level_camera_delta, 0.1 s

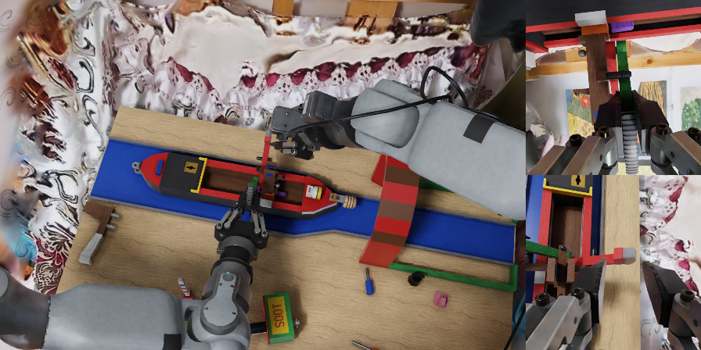R 24 982 508, -46 82 34, 19 -29 94, 33. L -20 1041 424, 16 35 92, -98 -3 18, 10. Camera 1290, 0 92 40, 100 0 0

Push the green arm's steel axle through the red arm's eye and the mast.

R506484493503499504501 L500500500500500500490
